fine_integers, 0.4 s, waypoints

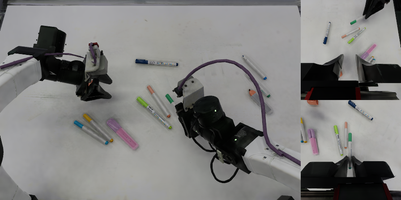R 279 -89 67, 65 42 -64, 54 -84 0, 11. L 352 129 104, 4 -87 -50, -100 -5 1, 46. Camera 4 1 802, 41 1 -91, 1 -100 -1
27925,-8927,6660,-25396,-7489,-11904,1086,35245,12910,10414,16313,-15395,9275,4564

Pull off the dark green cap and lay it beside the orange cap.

30257,-7529,9466,-22827,-10799,-11163,0,35253,12909,10406,16314,-15388,9267,4618
